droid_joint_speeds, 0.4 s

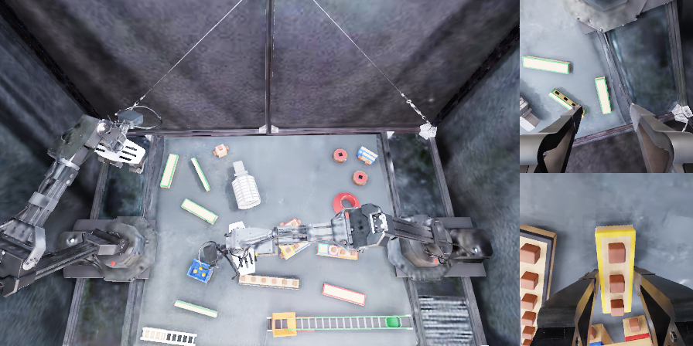R joints 1 48 -36 0 79 -13, -17 79 21, 0 -4 -100, 97 26 -1, 31. L joints 69 -29 27 0 91 -2, 189 402 235, 0 0 -100, 34 94 0, 56. Camera -188 18 1056, 40 2 -92, 0 -100 -2

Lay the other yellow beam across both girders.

[-0.06, -0.50, 0.40, 0.01, 0.09, 0.62, 1.00, 0.00, 0.00, 0.00, 0.00, 0.00, 0.00, 0.05]
